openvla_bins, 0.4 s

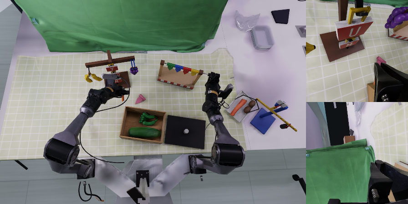R 316 -140 968, 21 -76 61, -14 59 79, 17. L -166 -67 972, 30 -18 94, 95 12 -28, 6. Camera 1045, 6 -30 -95

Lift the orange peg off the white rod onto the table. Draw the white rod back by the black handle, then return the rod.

128 128 128 128 128 128 27 115 152 144 96 113 126 0
